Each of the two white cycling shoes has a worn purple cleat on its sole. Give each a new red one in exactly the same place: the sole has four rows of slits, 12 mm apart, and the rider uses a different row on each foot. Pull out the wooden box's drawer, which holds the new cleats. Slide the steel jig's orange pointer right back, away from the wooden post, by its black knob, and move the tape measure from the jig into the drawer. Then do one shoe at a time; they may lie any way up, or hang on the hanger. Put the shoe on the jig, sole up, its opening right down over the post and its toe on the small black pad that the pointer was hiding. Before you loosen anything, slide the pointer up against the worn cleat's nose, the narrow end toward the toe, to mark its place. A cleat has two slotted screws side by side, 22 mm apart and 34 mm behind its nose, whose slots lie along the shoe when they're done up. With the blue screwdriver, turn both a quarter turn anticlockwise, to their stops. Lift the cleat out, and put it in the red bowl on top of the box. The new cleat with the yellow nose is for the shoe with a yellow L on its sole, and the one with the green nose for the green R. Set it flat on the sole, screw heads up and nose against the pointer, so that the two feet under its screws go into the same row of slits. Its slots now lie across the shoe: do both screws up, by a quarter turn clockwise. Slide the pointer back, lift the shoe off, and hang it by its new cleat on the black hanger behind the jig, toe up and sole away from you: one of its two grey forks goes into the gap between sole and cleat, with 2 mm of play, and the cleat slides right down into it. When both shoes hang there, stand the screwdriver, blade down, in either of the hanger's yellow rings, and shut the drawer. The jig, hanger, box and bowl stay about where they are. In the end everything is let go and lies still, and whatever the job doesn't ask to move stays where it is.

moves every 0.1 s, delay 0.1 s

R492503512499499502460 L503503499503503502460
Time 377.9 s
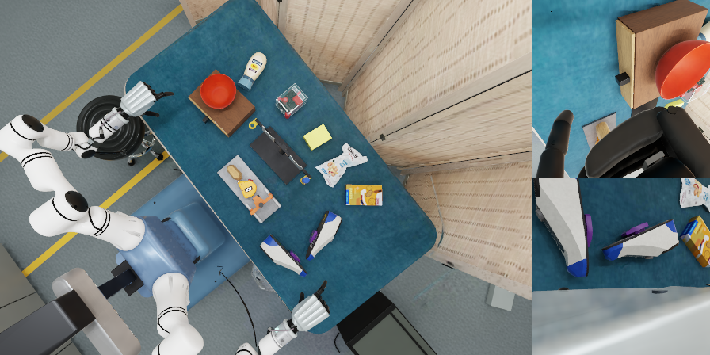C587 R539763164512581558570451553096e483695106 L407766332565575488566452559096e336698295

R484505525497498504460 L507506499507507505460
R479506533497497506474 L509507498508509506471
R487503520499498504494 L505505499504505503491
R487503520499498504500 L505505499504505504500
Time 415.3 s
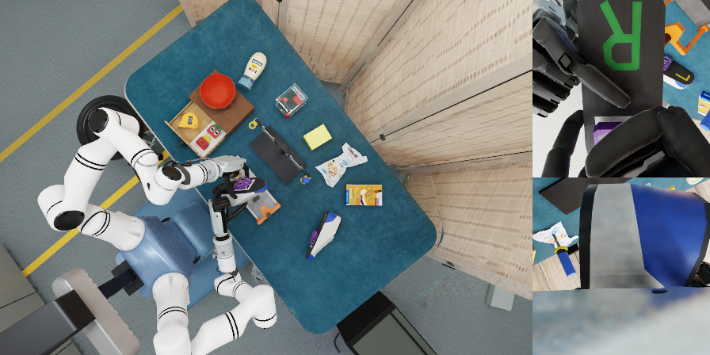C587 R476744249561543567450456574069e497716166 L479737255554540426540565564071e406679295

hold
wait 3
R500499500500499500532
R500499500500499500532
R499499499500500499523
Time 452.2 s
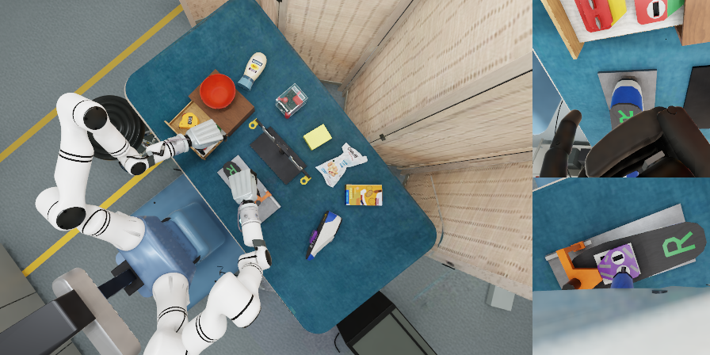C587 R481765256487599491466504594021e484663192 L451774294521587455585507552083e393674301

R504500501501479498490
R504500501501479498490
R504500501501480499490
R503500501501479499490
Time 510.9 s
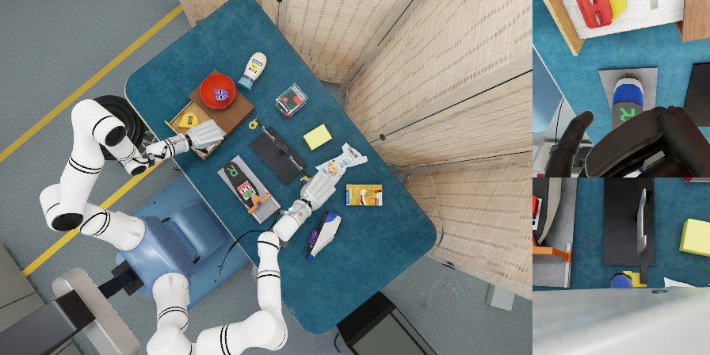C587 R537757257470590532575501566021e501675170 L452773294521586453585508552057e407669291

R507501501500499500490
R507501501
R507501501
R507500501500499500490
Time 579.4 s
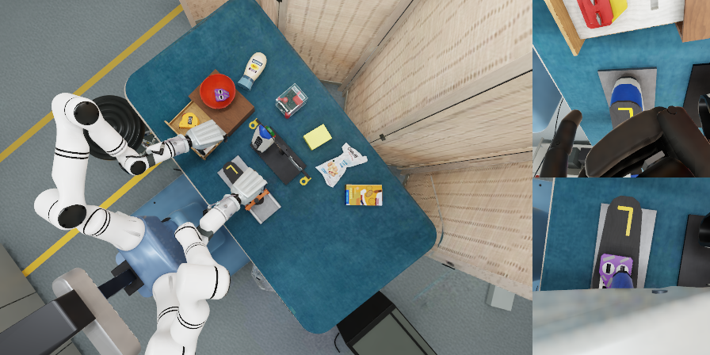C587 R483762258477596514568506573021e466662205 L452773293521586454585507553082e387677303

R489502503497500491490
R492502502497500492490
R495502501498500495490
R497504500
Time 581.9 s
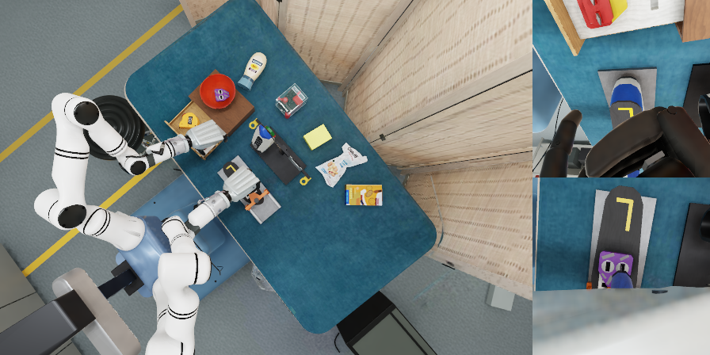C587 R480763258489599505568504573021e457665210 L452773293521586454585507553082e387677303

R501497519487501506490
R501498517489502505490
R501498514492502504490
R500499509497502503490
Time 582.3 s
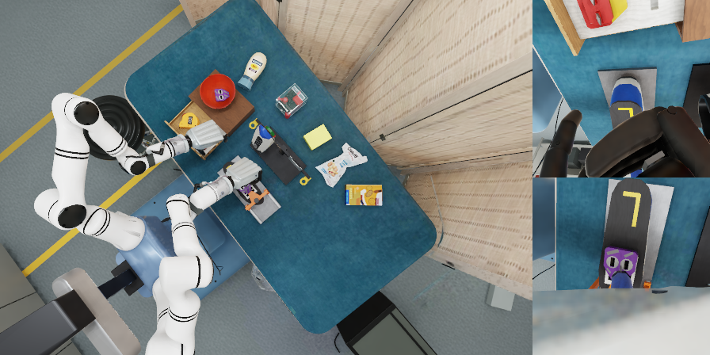C587 R481763263484597484567522571021e459664209 L452773293521586454585507553082e387677303

R500500507496502502490
R502501507492501502490
R501501510492501503490
R502501509492502503490
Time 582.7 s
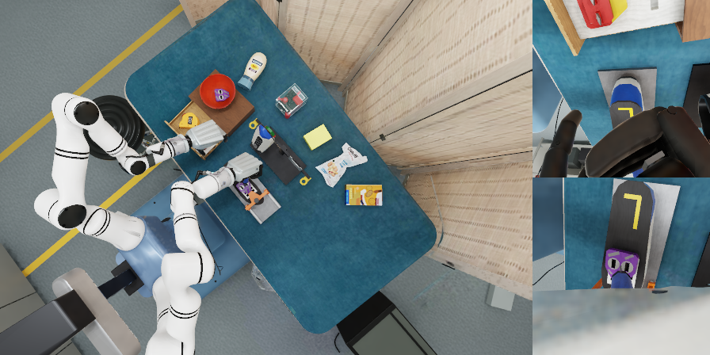C587 R481763266481595474566532568021e459667210 L452773293521586454585507553082e387677303

R500500506496502502490
R500500503
hold
hold
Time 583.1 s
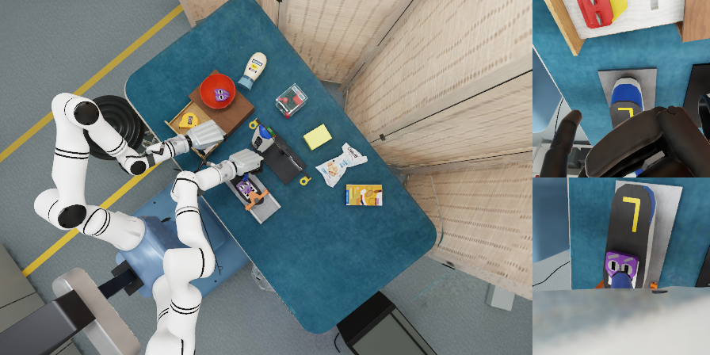C587 R481763268479593470566537566021e458671212 L452773293521586454585507553082e387677303

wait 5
R500498497504501497490
R500497495509502495490
R500495493509500494490
R501495493508499494490
R500495489512499494490
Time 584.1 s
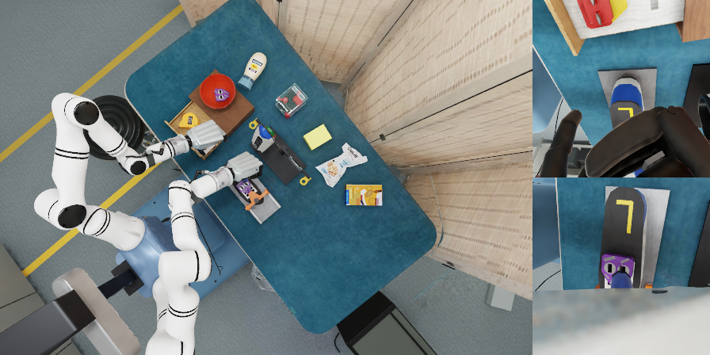C587 R481763266482597482570525567021e456667211 L452773293521586454585507553082e387677303

R499495485515499494490
R499497482513498493490
R499498485511498494490
R499500490505498496490
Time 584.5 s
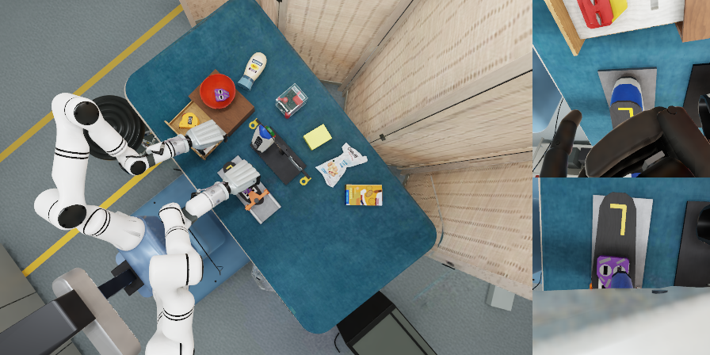C587 R480761262489599505572505569021e453663210 L452773293521586454585507553082e387677303

R499501493503498497490
R499500495505499498490
R500502495
R500502497
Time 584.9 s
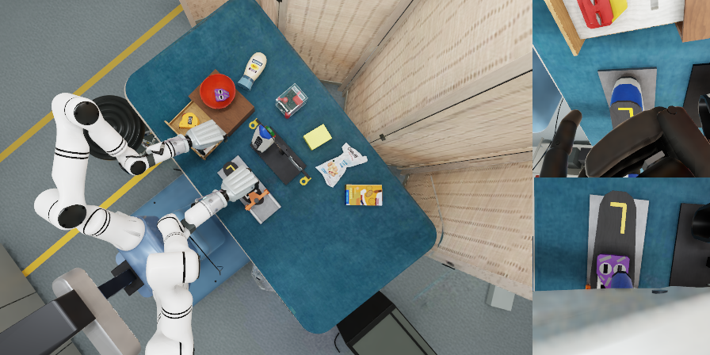C587 R480761259492599511572498570021e451665211 L452773293521586454585507553082e387677303

R500502500
R500502500
R500503500
R500502501
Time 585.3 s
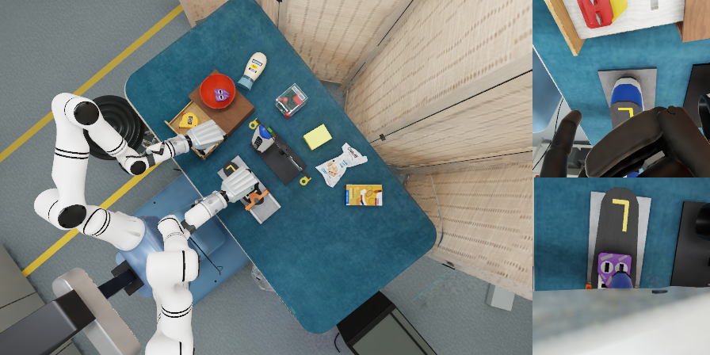C587 R479762259493599511571498570021e451666212 L452773293521586454585507553082e387677303

R501503500
R501503500
R501504500
R500504501
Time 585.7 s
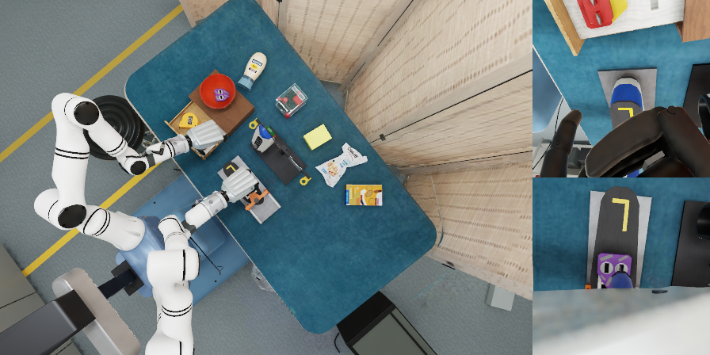C587 R480764259493599511571498570021e451667212 L452773293521586454585507553082e387677303

R500503500
hold
hold
hold
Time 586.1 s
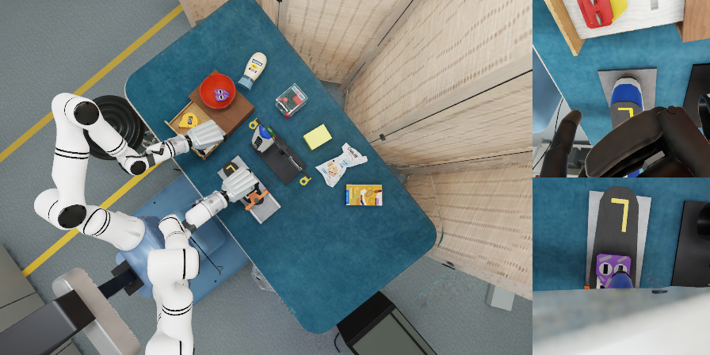C587 R480764259493599511571497570021e451667212 L452773293521586454585507553082e387677303

R500500500500491500490
R500500500500483500490
R500500498499480500490
R500500498499480500490
R500500498500480500490
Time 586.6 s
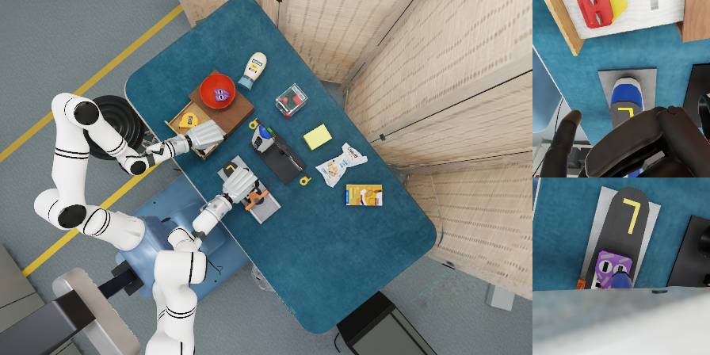C587 R480765259491599509554497584021e456666210 L452773293521586454585507553082e387677303

R500500498500480500490
R500500498500480500490
R501500498499480500490
R501500498499480500490
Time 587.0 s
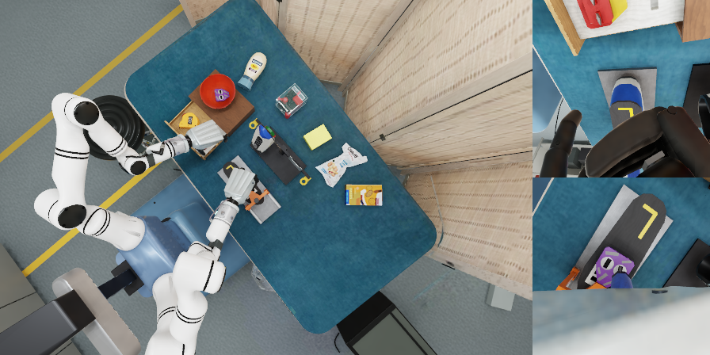C587 R479765259489599507527497596021e467665206 L452773293521586454585507553082e387677303

R501500498500480501490
R502500498500480501490
R502500498500480500490
R502500498500480499490
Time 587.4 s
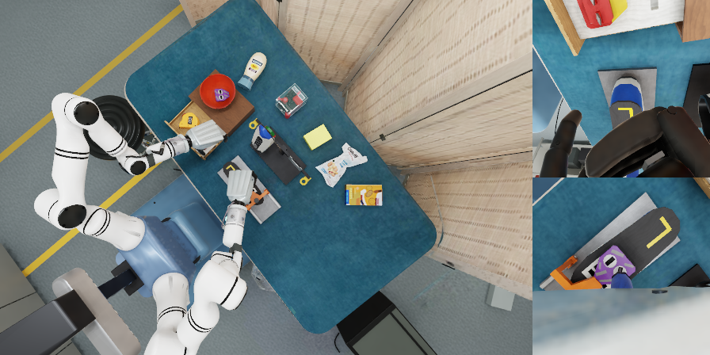C587 R479765259486599503498497600021e478664199 L452773293521586454585507553082e387677303

R503499499499480499490
R503499499499480499490
R504499500500480498490
R505500500501480498490
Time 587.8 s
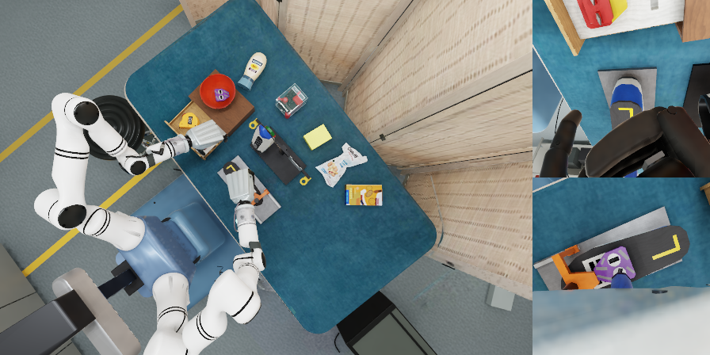C587 R479765258485599498469497595021e485665193 L452773293521586454585507553082e387677303

R504500500501479498490
R504499501501479498490
R504500501501479498490
R504500501501479498490
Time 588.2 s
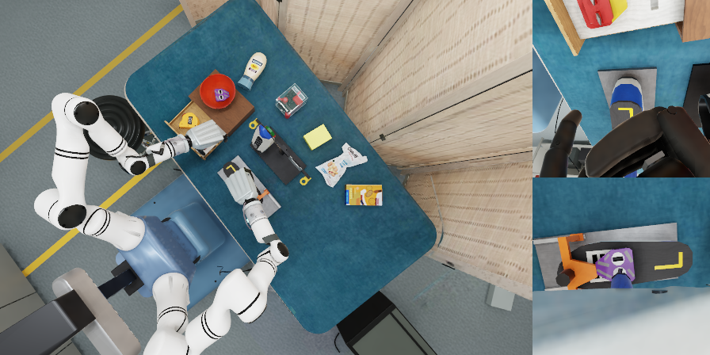C587 R479764258486599494443497582021e488670192 L452773293521586454585507553082e387677303

R504500501501480499490
R503500501501479499490
R502500501501479498490
R501500501502487498490
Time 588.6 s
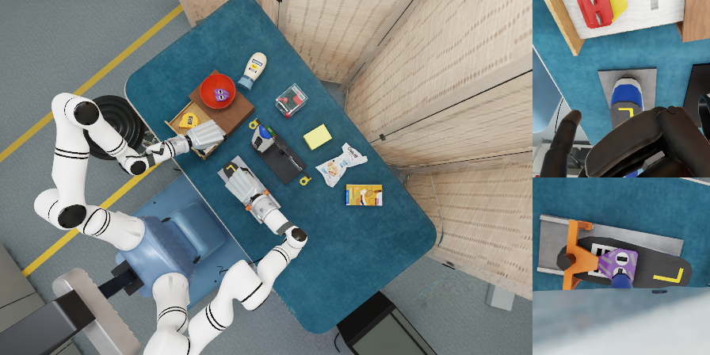C587 R480764258488599490422497563021e489680194 L452773293521586454585507553082e387677303

R501501501502495499490
hold
hold
hold
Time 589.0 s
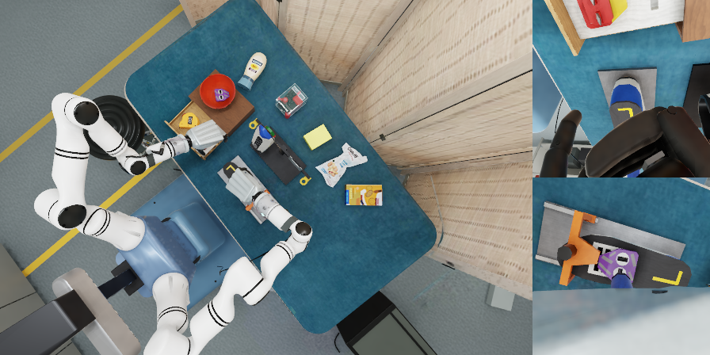C587 R480764258490599491418497557021e489685194 L452773293521586454585507553083e387677303

hold
R500499500500507500490
R499497500500514500490
R499490499499513501490
R499484499499507501490
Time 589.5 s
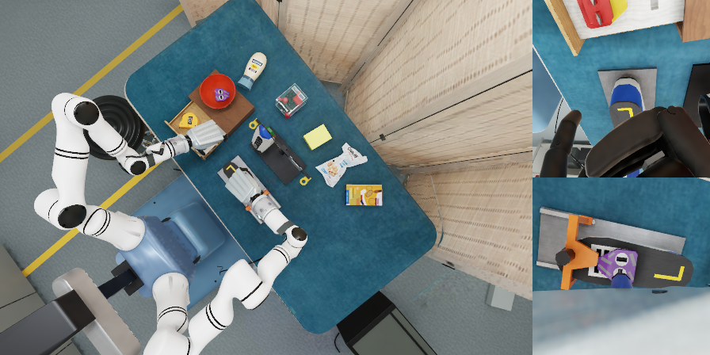C587 R480764258490599492424497565021e488679194 L452773293521586454585507553083e387677303

R497487497500511500490
R495492494500517500490
R492496490499521501490
R493496492500521501490
